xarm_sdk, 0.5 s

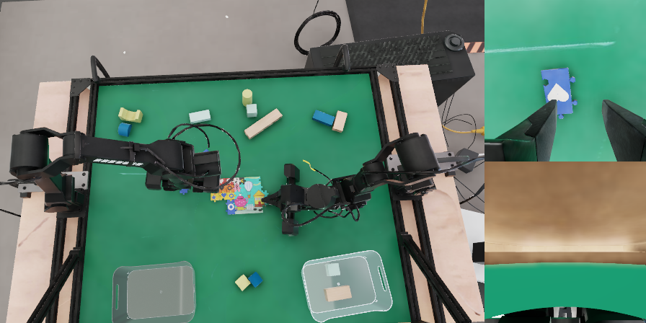R -25 -73 10, 10 90 -43, -99 12 0, 0. L 23 139 27, 0 0 -100, -10 -99 0, 33. Camera -204 -12 971, 29 0 -96, -5 -100 -1
right.set_servo_cartesian([-24.7, -73.3, 10.0, -180.0, 64.6, -96.7])
right.set_gripper_position(0)
left.set_servo_cartesian([22.9, 138.9, 27.4, 179.9, 0.2, -6.0])
left.set_gripper_position(351)

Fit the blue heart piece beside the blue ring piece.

right.set_servo_cartesian([-23.9, -77.0, 4.4, -179.0, 63.3, -95.6])
left.set_servo_cartesian([27.6, 155.8, 24.9, 179.9, 0.1, -0.5])
left.set_gripper_position(355)
